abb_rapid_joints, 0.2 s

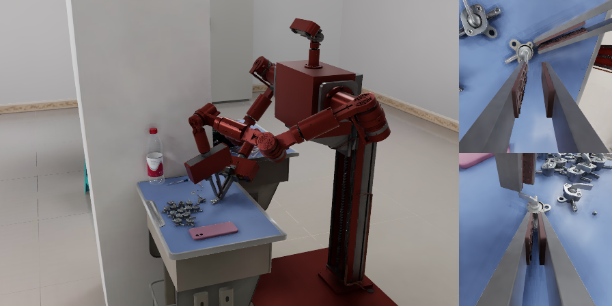R joints 128 -89 0 103 -10 -73 -116, 371 15 18, 65 48 -58, 59 -80 0, 5. L joints -149 -112 147 -48 -57 102 19, 392 50 50, -30 -11 -95, -94 -16 31, 15. Camera 943 1677 830, -32 -88 -34, -94 34 0
T_ROB_R: MoveAbsJ [127.8,-89.0,0.1,102.9,-9.6,-73.0,-115.6], vmax, fine, tool0;
T_ROB_R: g_MoveTo 4.6;
T_ROB_L: MoveAbsJ [-148.8,-111.5,147.4,-48.1,-57.0,101.8,19.4], vmax, fine, tool0;
T_ROB_L: g_MoveTo 15.1;

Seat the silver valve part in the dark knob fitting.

T_ROB_R: g_MoveTo 3.5;
T_ROB_L: g_MoveTo 16.0;
